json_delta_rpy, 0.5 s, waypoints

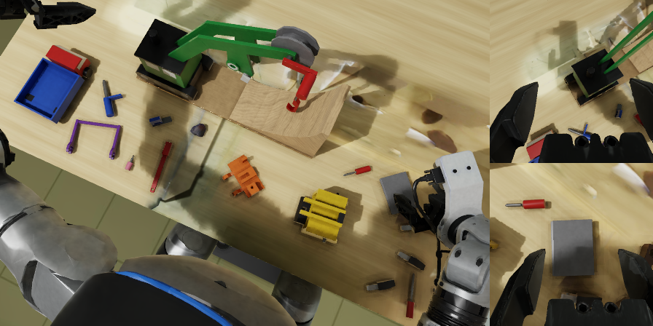R 312 -232 64, 44 36 -82, 61 -79 -2, 68. L 309 346 265, 69 -41 -60, -47 -88 6, 84. Camera 107 -5 712, 19 9 -98, 43 -90 0

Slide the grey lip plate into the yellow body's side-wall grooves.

{"right": {"position": {"x": -7.6, "y": 5.5, "z": -20.0}, "rotation": {"roll": -1.2, "pitch": 2.2, "yaw": 2.5}}}
